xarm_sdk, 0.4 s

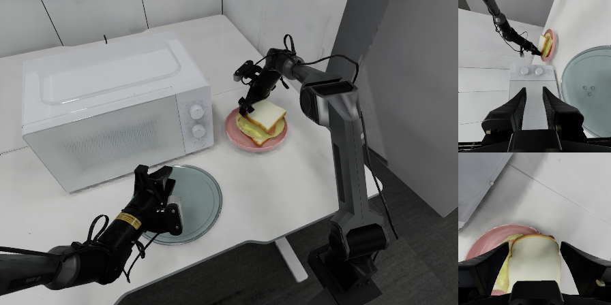R 551 -354 71, 36 14 -92, 49 -87 6, 99. L 281 -5 190, 71 -68 -21, -24 5 -97, 30. Camera -112 21 727, 58 -26 -77, -40 -92 0
right.set_servo_cartesian([550.9, -353.7, 70.9, 176.1, -22.5, 30.7])
right.set_gripper_position(843)
left.set_servo_cartesian([280.9, -5.3, 189.8, -102.2, -7.3, -132.2])
left.set_gripper_position(257)

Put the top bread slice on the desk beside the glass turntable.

right.set_servo_cartesian([550.2, -354.9, 61.8, 177.0, -22.2, 29.6])
right.set_gripper_position(850)
left.set_servo_cartesian([281.0, -5.3, 189.7, -102.2, -7.3, -132.2])
left.set_gripper_position(256)
